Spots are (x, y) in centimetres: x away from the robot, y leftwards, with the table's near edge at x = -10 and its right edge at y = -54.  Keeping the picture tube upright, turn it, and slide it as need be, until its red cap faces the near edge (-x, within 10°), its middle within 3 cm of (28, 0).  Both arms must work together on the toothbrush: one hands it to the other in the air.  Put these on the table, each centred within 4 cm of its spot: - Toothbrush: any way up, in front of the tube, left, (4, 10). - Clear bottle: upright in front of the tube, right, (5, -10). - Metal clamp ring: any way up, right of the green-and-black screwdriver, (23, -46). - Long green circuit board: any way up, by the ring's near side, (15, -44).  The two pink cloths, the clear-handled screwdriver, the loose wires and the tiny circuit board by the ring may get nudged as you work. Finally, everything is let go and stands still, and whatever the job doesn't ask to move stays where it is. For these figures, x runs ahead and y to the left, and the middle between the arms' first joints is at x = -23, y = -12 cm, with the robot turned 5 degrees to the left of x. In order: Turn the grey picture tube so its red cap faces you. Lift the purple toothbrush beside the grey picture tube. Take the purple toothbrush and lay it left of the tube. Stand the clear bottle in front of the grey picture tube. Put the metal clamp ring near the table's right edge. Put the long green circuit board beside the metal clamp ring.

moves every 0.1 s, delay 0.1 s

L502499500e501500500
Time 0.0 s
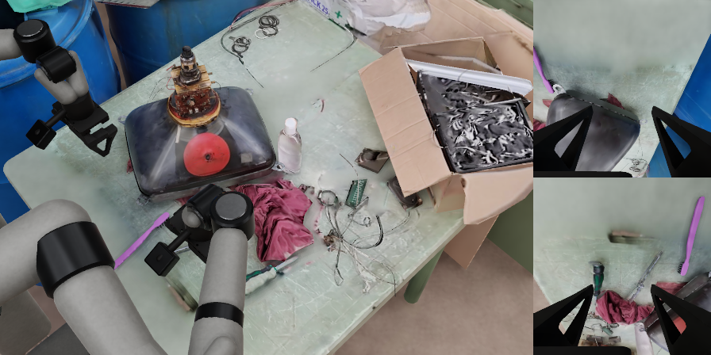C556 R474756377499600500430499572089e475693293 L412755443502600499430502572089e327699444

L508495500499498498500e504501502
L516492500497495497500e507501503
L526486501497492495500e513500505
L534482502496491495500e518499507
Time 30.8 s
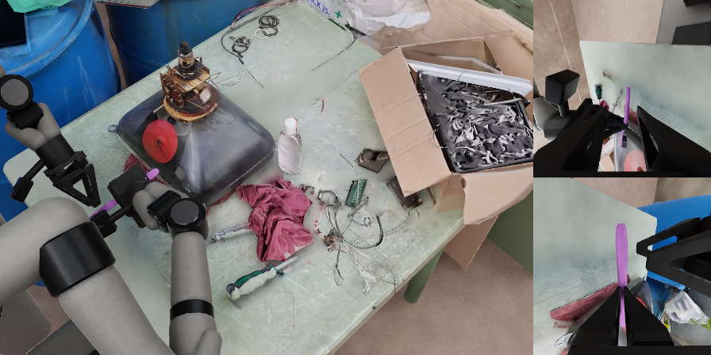C556 R432756411451571550450429550004e471710302 L421751402552570451452571551043e345651439

L495510492498500502500
L498507493
L501507495e495513505
L501508494e494515505
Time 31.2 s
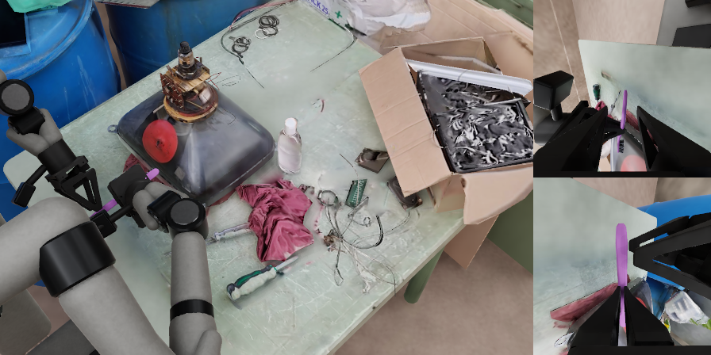C556 R432756411451571550450429550004e471710302 L422754400551570450451571550043e344655440

L498506495
L495507495
L497506495
L498507494
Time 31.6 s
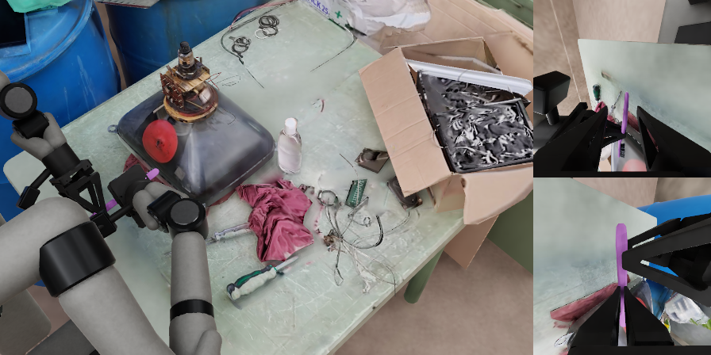C556 R432756411451571550450429550004e471710302 L423755400552570450451572550043e343659442

L499507495
L499506496e498508503
L498504497500501501460e497507502
L497502497500500501460
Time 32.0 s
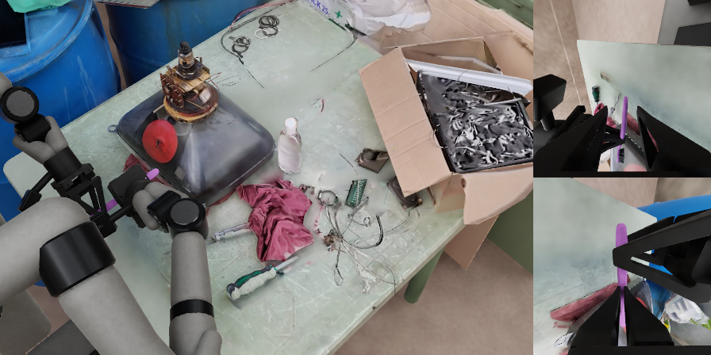C556 R432756411451571550450429550004e471710302 L423756399551570450451572550037e343660443

L496502498500500501470
L497502497499501501491
L497501496499501501494
L497502497500501501494
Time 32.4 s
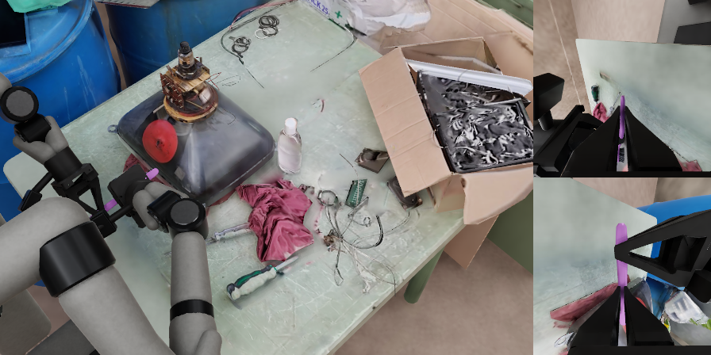C556 R432756411451571550450429550004e471710302 L423757399551570451450571550006e343661443

L498501497500501501494
L499500497
L499500498
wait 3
R500500500500500500531
R500500500500500500531
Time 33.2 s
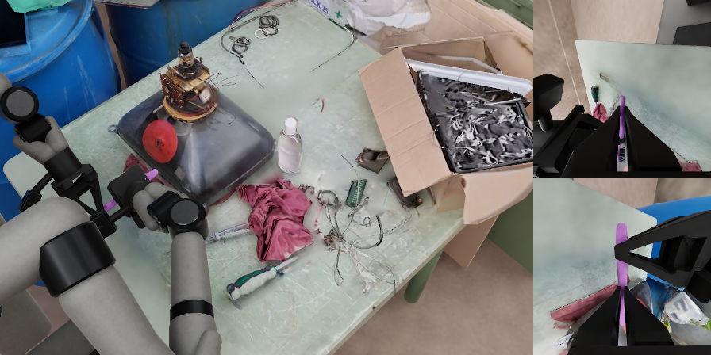C556 R432756410450571550450429550007e471710302 L423757399550571450450571550006e343661443

R500500500500500500525
R500500500500500500506 L501501503
L501501503
L501501503
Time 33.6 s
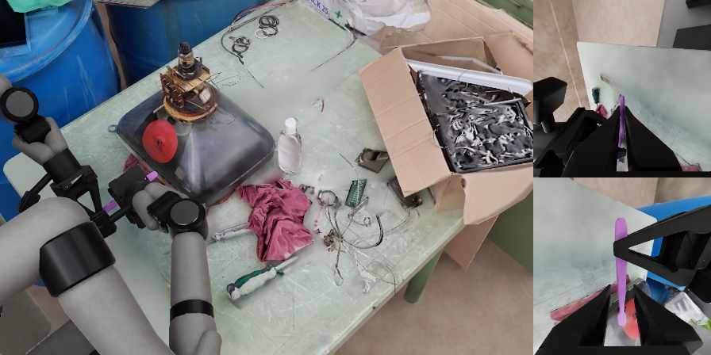C556 R432756410450571550450429550034e471710302 L423757398550570450451571550006e343661443

L500501502
R503496498500500500527
R505493495500500500527
R506490494500500500517
R507489494
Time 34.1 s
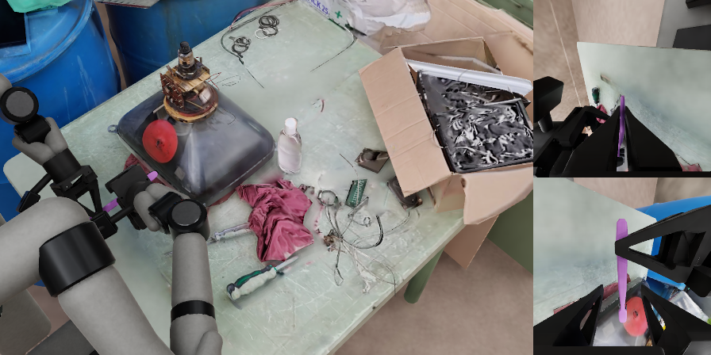C556 R433755409450571550450430551058e472708301 L423757398550570450451571550006e343661443

R507489494e507476496
R506490493e507474496
R504494495
R503497499
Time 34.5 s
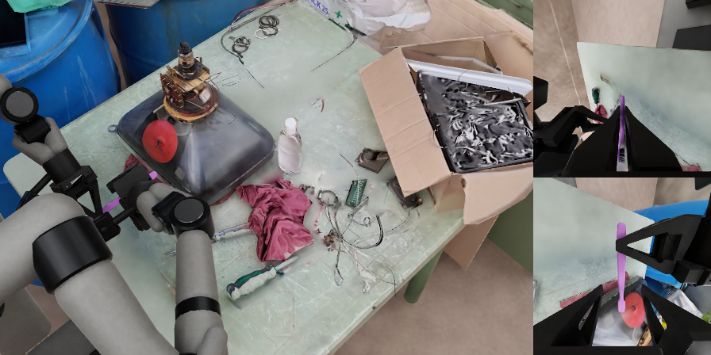C556 R434751407450571550450429550059e474701300 L422757397550570450451571550006e343661443

R500498501
R499498501
R500498501
hold
hold
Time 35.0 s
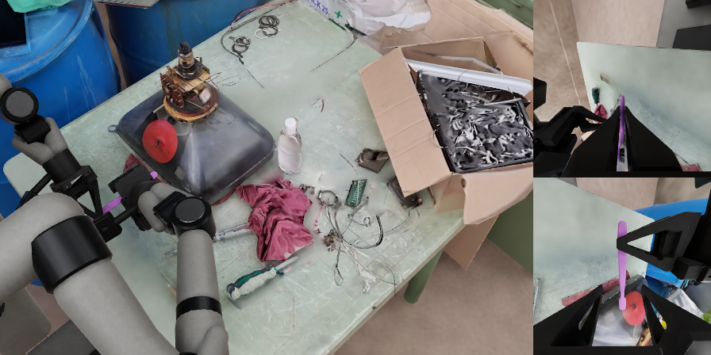C556 R435751407450571550450430550059e474700299 L423757398550570450451571550006e343661443

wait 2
L499503503501498502494e501498499
L493510509505494509494e503491497
L484517517510490517494e505483494
L479518525514488521494e506478492
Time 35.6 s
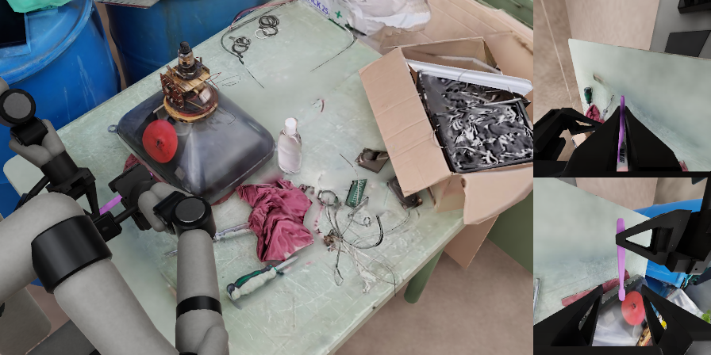C556 R435751407450571550450430550059e474700299 L419760400546577456441564550006e343659442

L476515525513489521494e506479492
L481508518509492515494e504485494
L494501508504497506494e502493497
hold
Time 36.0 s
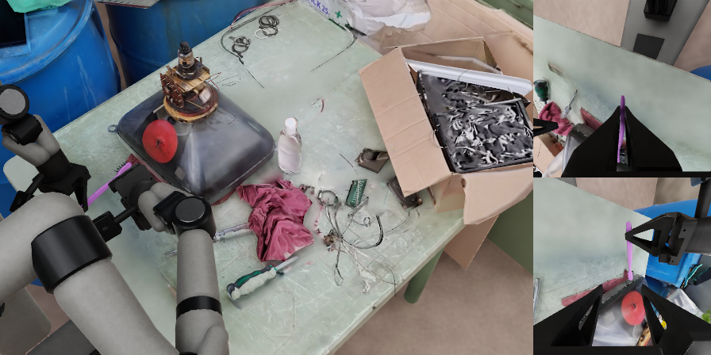C556 R435751407450571550450430550059e474700299 L411766408530592474421539548006e345653439

L502499497
L501499497
L501499497
L501499498
hold
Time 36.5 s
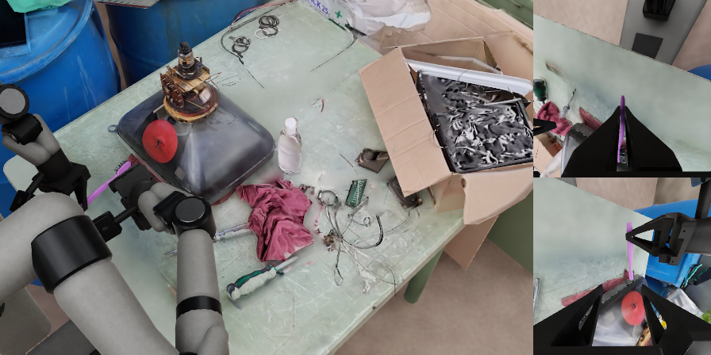C556 R435751407450571550450430550059e474700299 L410766408529592475421538548006e345653439

hold
L500503506502497502494e501500500
L497511521507489509494e506500501
L490518538512480516494e511500502
L481519545513476522494e513499502
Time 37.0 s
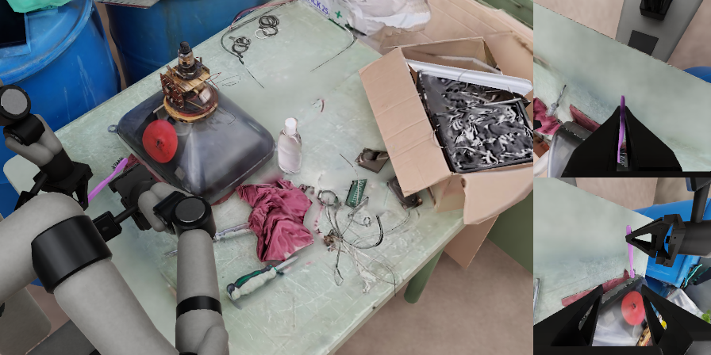C556 R435751407450571550450430550059e474700299 L410769413523596482413529541006e346653440

L476516544512477522494e512499502
L481510529508485516494e509500501
L492504514504494507494e505500500
L499501506
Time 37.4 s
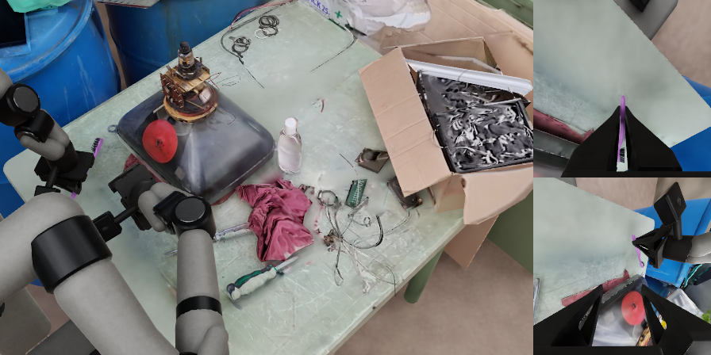C556 R435751407450571550450430550059e474700299 L402774425501600498402501519006e350653440

L500500505
L500500505
L500500505
L500500505
L500500505
L500500503
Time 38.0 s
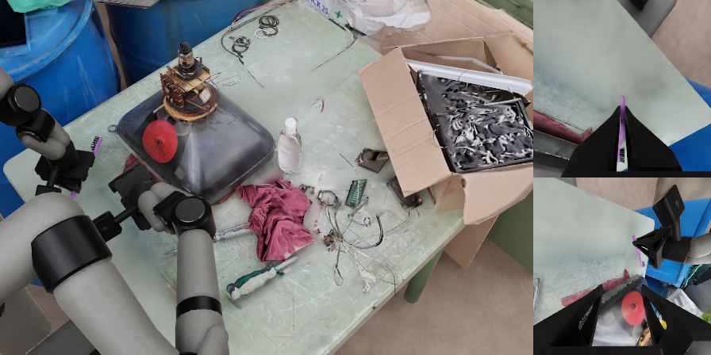C556 R435751407450571550450430550059e474700299 L402774426500600499402500519006e351653440

hold
L500503501
L500507501
L500510500
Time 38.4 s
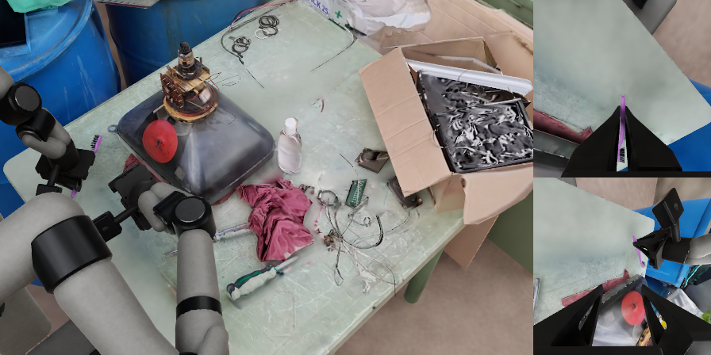C556 R435751407450571550450430550059e474700299 L402775427500600500402500518006e351653441

L500511497e494516506
L501511497e491517506
L498510498
L496507496499499500533
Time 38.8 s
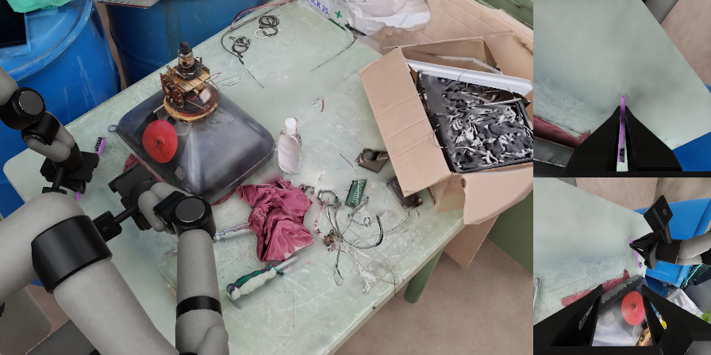C556 R435751407450571550450430550059e474700299 L403778428500600501402500518006e350657442

L499503497500500499533
L500501498500501499526
L500500498500501499506
L500500498
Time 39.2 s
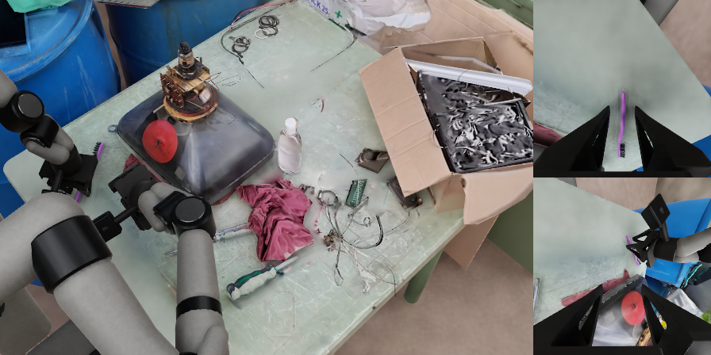C556 R435751407450571550450430550059e474700299 L402779428500600501402500517037e350658443

L500500498
L500501497
L499495497
L499490498
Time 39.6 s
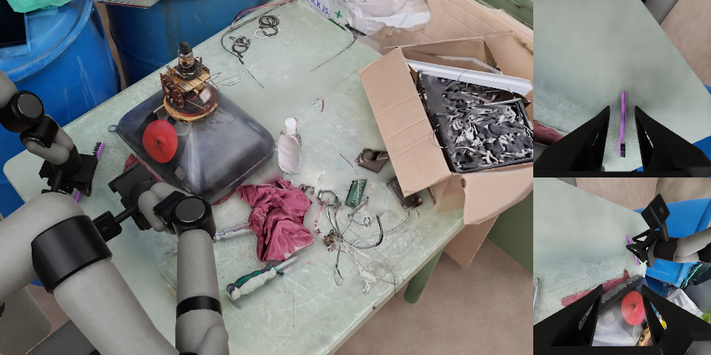C556 R435751407450571550450430550059e474700299 L402779427500600501402500518037e350658443

L500487500
L501485502e484496496
L500486500e483498496
L500487501
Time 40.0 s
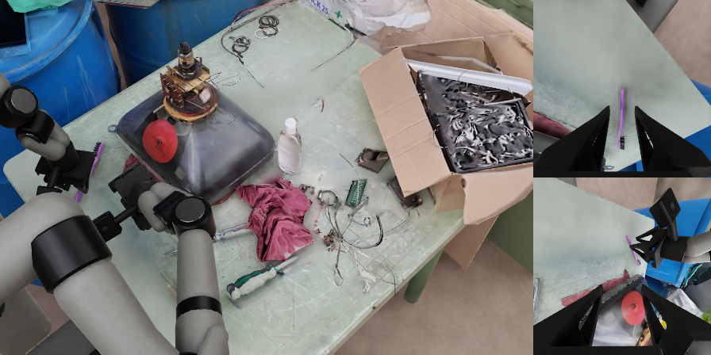C556 R435751407450571550450430550059e474700299 L402775427501600501402501518037e346656441

L499493500
L500496500
L501498500
hold
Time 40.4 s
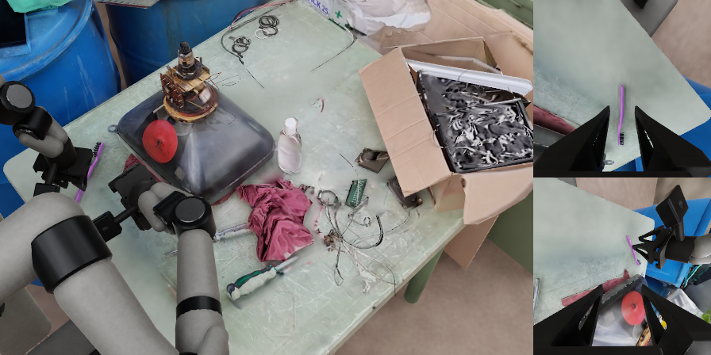C556 R435751407450571550450430550059e474700299 L402773427501600500401501517037e344656441

hold
hold
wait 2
L494488502500500501500e489491493
L481464504e465475475
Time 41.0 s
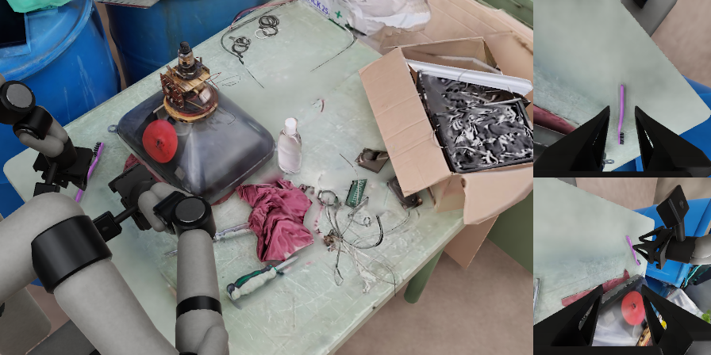C556 R435751407450571550450430550059e474700299 L401772427500600500402500518037e341654439

L474446503e445467458
L479453502502498498500e451476459
L491477501e475490478
L496495501
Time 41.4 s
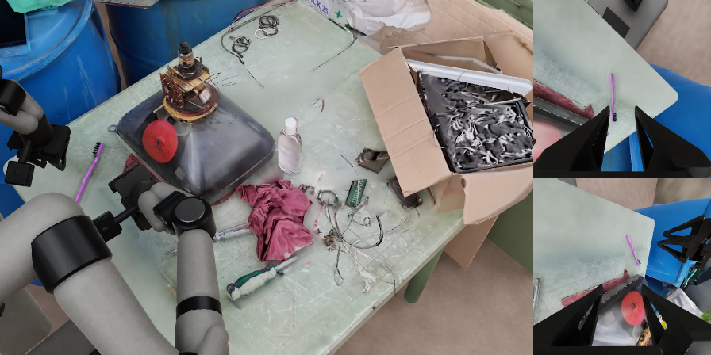C556 R435751407450571550450430550059e474700299 L395755428502600502402501518037e327646428

L497502498
L497503497
L498502498
L498502498
L498502499
L499501499
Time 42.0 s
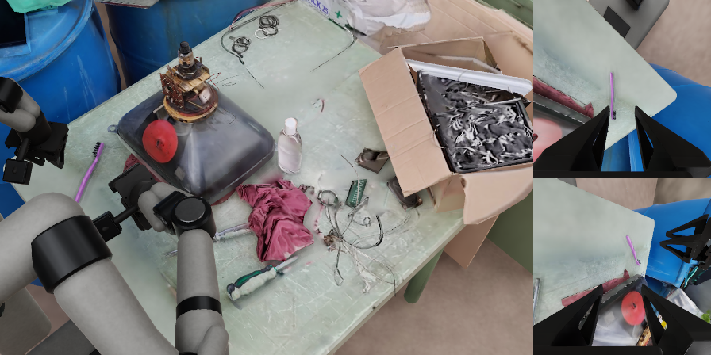C556 R435751407450571550450430550059e474700299 L395754428502600502402502518037e326645426

L499501500
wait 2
R511502505500500495500e502499504
R541505519500501483500e506498515
R581504537500502469500e512494530
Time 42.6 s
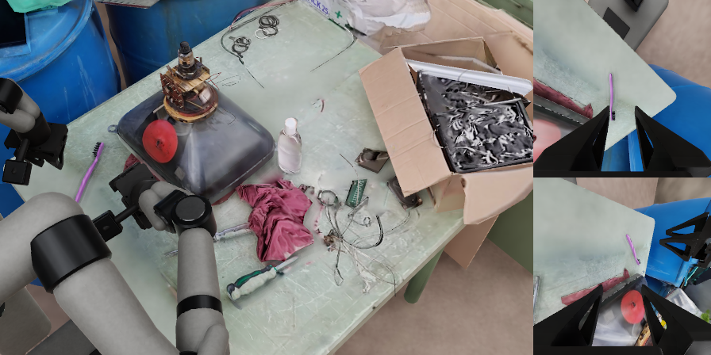C556 R438751408454573550447432550059e475699301 L394755428502600502402501518037e326645427

R607491550500503460500e515488543
R611470554500504459500e515482548
R592458547500504465500e511479544
R558467531500503477500e506484531
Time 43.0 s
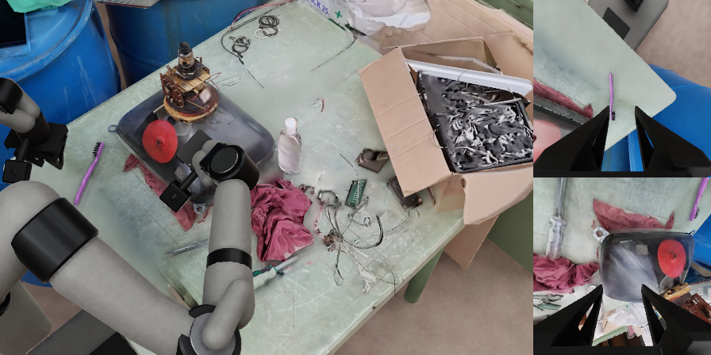C556 R474749422492587549426462555059e480695313 L394755428502600502402501518037e326645427

R523484514499501490500e502493514
R505499502499500497500
R501505498
R501504498
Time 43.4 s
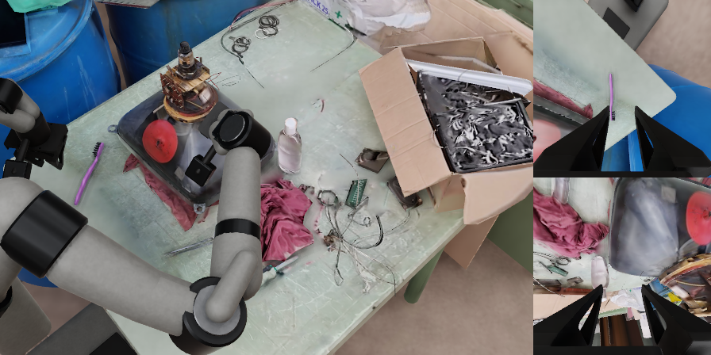C556 R488738431511586550421477557059e482691321 L394755428502600502402501518037e326645427

R501504499
R501503499
R502503499
R501502499
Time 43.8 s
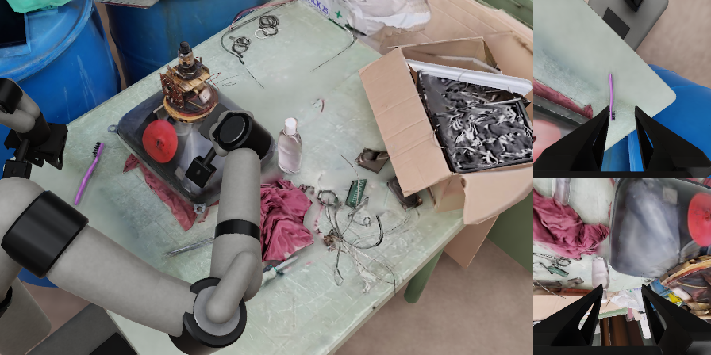C556 R488739431511586550421477557059e482691321 L394755428502600502402501518037e326645427

hold
R509500503499501498500e500499506
R528497513497505493500e501498519
R547493522494510489500e501495534
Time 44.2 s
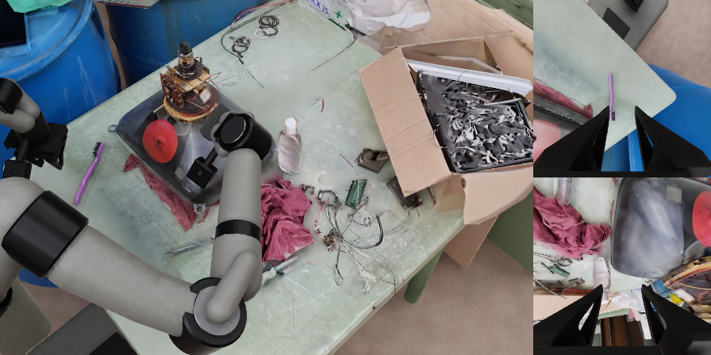C556 R491741431514587548422480559059e481691323 L394755428502600502402501518037e326645427

R551484529494511486500e499490543
R541481527494508488500e497488541
R524485519496505492500e497491529
R507492510498502497500e498496513
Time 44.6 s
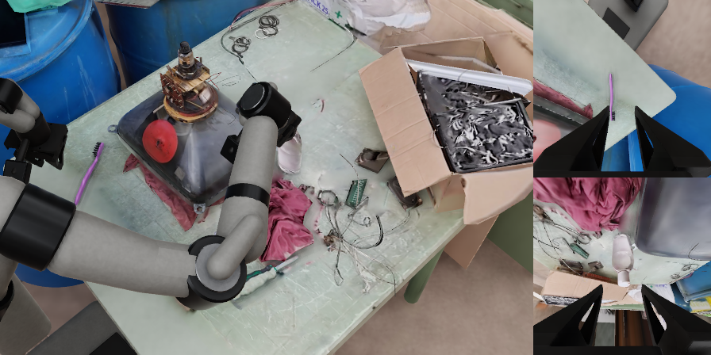C556 R510737439533587536430498571059e481689336 L394755428502600502402501518037e326645427

R500496504
hold
hold
R499498500
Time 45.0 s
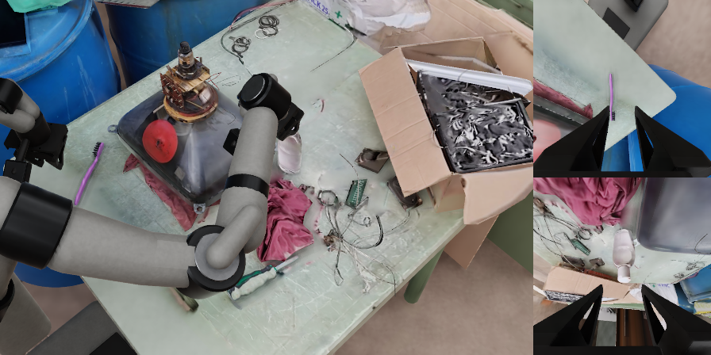C556 R511737440535587535430500572059e481688339 L394755428502600502402501518037e326645427

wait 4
R501504503
R503508505
R504511506
R504511507
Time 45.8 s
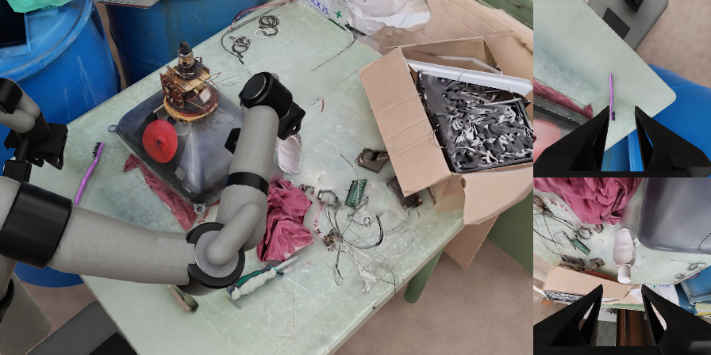C556 R512737441536587534430501572059e481689340 L394755428502600502402501518037e326645427

R504513507
R504515506
R503514506
R503513506501499500500
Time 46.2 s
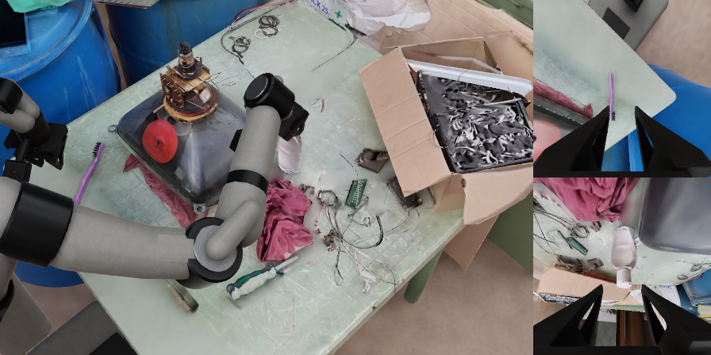C556 R514741443536587534430501572059e480691344 L394755428502600502402501518037e326645427

R503513507
R504513506
R502509503500500500460
R500504502500500500460
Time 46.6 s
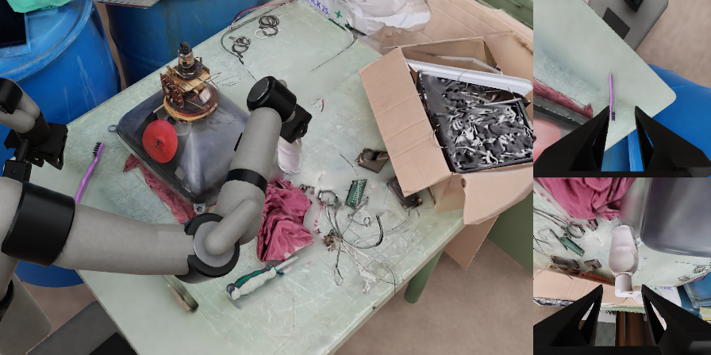C556 R516745445536586535430500571053e479692346 L394755428502600502402501518037e326645427

R500502501500500500460
R500502501500500500473
R500502500500500500477
R500502500500500500477
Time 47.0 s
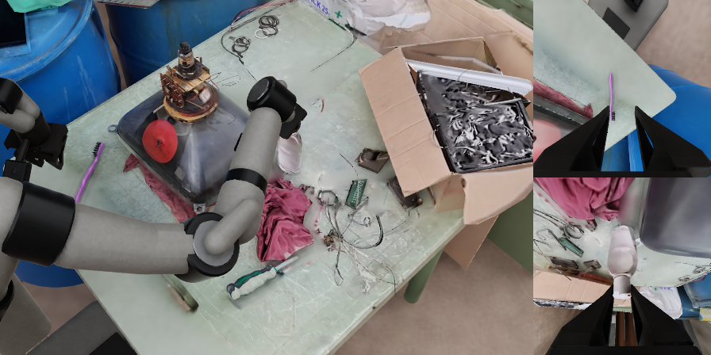C556 R516746446536586535430500571024e479693347 L394755428502600502402501518037e326645427

R500502500500500500477
R500496499
R500491497
R499486497
R498484497
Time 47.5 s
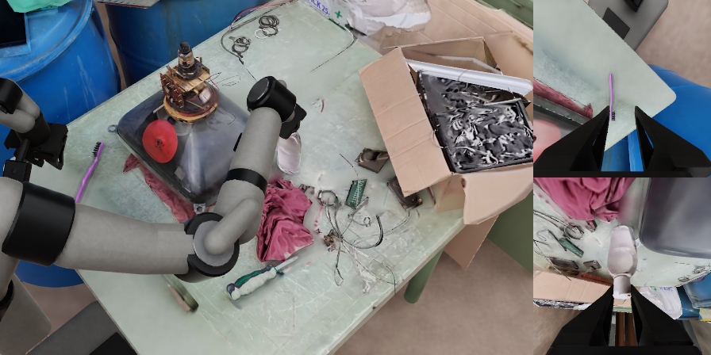C556 R515746445535587535430500571024e479692346 L394755428502600502402501518037e326645427

R499480498
R500478499
R500479499
R500480498
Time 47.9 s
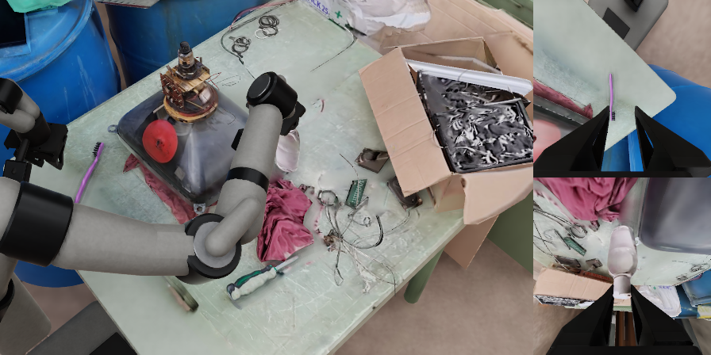C556 R514741444535587534430500571024e480690345 L394755428502600502402501518037e326645427

R500485499
R500490500
R500494501
R499495501
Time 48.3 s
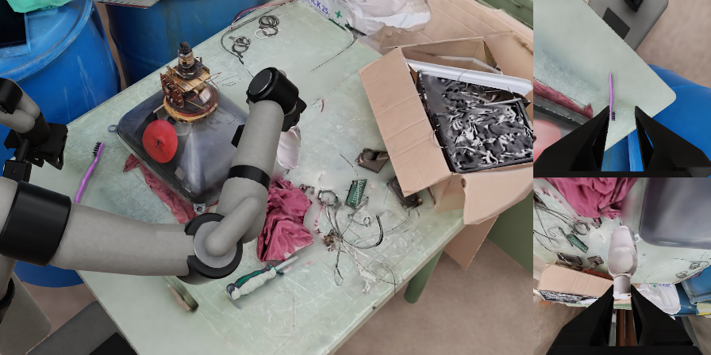C556 R515738443535587534430500572024e480689344 L394755428502600502402501518037e326645427

R499495501
R499495501
R499495501
R500496501
R501498500
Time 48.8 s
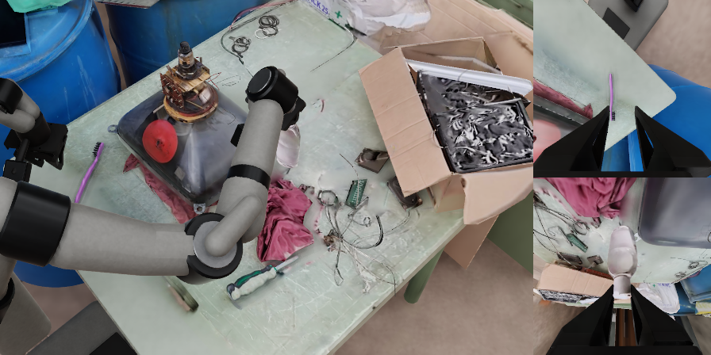C556 R514737444535587535430500571024e480688344 L394755428502600502402501518037e326645427

hold
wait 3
R499498499500499499490e501498497
R497493496501497497490e502494491
R493487492501494494490e504487483
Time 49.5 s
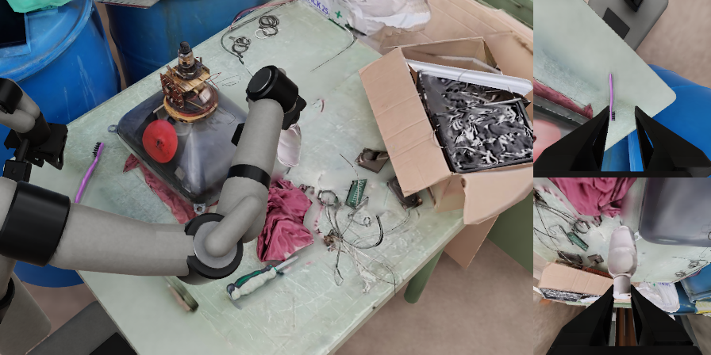C556 R514736443536586535429501571024e480687342 L394755428502600502402501518037e326645427

R487485486501491493490e505480475
R482484479501489492490e504475468
R476486471500488493490e502470461
R469491463499488495490e499467457
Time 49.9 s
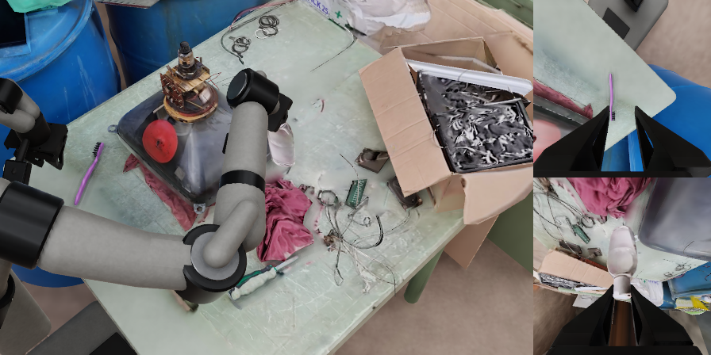C556 R507730437539582541420508560024e482680332 L394755428502600502402501518037e326645427

R461496457498488498490e494465455
R455499452498489501490e489465454
R452500450498491503490e485467455
R451500452499493505490e482470457
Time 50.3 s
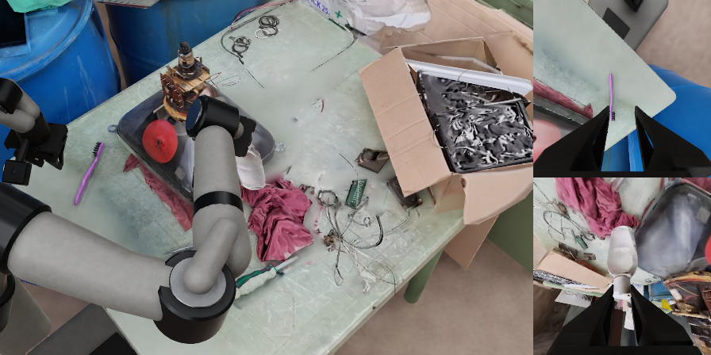C556 R489729420532583545411511544024e479667316 L394755428502600502402501518037e326645427

R453500457499495507490e481474463
R459499465500496507490e481479469
R468497474501498506490e485485476
R482497486501499504490e490492485
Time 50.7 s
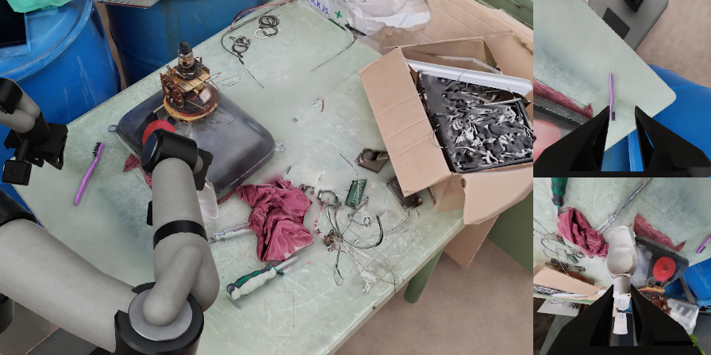C556 R471730405522586546407504536024e473658303 L394755428502600502402501518037e326645427

R494499495e496497494
R499501499
hold
R500502500
R500502499
R499502499
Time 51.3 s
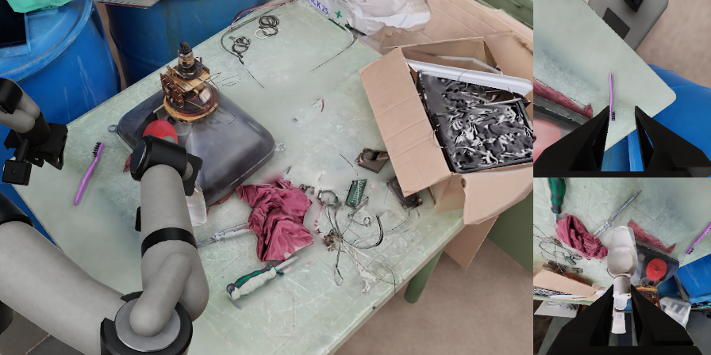C556 R466728402519586547406501535024e470655299 L394755428502600502402501518037e326645427

hold
R485512504500497500490e505506507
R448534509499490500490e514520524
R414546510499483500490e520531538
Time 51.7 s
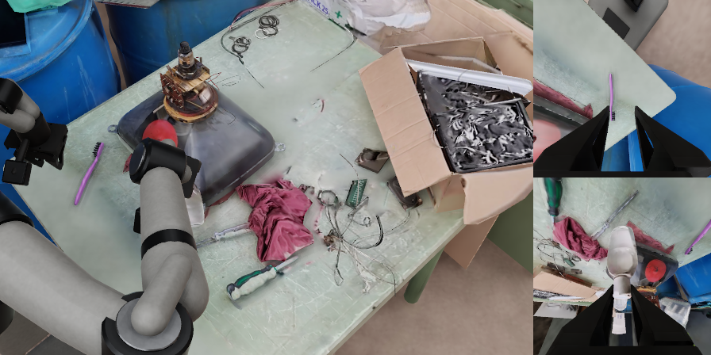C556 R463732403518587547406501534024e471657301 L394755428502600502402501518037e326645427

R414533507501483502490e516529535
R457511504502491501490e507515518
R496499505502498498490
R506499503501500497490
